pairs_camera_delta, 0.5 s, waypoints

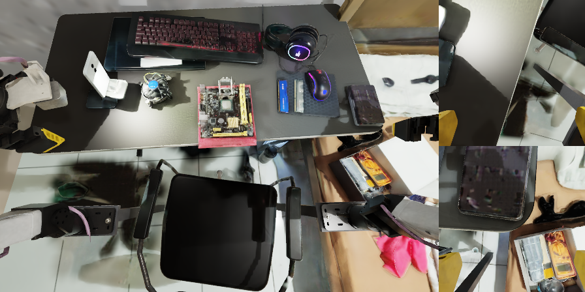R 554 -60 500, -7 -18 98, 99 -16 4, 92. L -369 -56 389, 21 20 96, 39 88 -27, 94. Camera 547, 1 -29 -96

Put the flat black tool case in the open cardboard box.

R: position x=-46 y=-57 z=+1 rotation rx=+6.2 ry=+9.0 rz=+5.6 grip=+1 | L: position x=+0 y=+0 z=+0 rotation rx=+0.1 ry=+0.0 rz=+0.0 grip=+1
